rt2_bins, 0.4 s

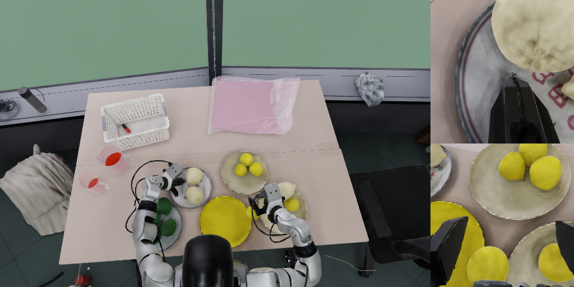R 289 -179 122, 69 35 -63, 34 -93 -15, 81. L 382 125 16, 32 -57 -75, -77 -63 15, 0. Camera 22 -19 1097, 44 1 -90, 0 -100 -1

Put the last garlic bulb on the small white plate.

0 124 58 121 134 151 80 5 128 128 128 128 128 128 255
